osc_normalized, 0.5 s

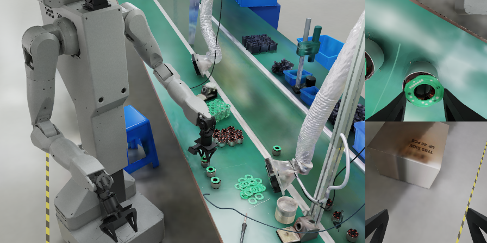R 603 -291 156, 80 -9 -59, 3 -98 18, 89. L 401 337 55, -1 -1 -100, -100 1 1, 41. Base. Camera 1449 -778 1317, -61 56 -56, 67 74 0

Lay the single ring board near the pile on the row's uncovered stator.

[0.000, 0.000, 0.000, 0.000, 0.000, 0.000, -0.98, 0.002, 0.004, 0.001, 0.000, 0.000, 0.000, -0.21, 0.000, 0.000, 0.000]
